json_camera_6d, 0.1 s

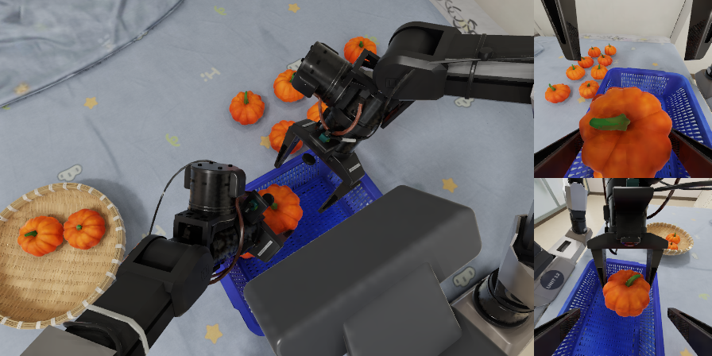R 55 8 544, -43 64 63, -66 -70 26, 93. L 7 61 584, 48 -11 87, 66 69 -28, 78. Camera 747, 0 -37 -93
{"right": {"position": [0.055, 0.008, 0.544], "rotation": [-0.615, 0.307, -0.727, -0.663, -0.700, 0.264], "gripper": 0.093}, "left": {"position": [0.007, 0.061, 0.584], "rotation": [0.576, -0.711, -0.404, 0.664, 0.695, -0.276], "gripper": 0.078}}

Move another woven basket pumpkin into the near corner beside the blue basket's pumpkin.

{"right": {"position": [0.055, 0.008, 0.543], "rotation": [-0.614, 0.308, -0.727, -0.664, -0.700, 0.264], "gripper": 0.093}, "left": {"position": [0.016, 0.059, 0.582], "rotation": [0.575, -0.707, -0.412, 0.658, 0.699, -0.280], "gripper": 0.038}}
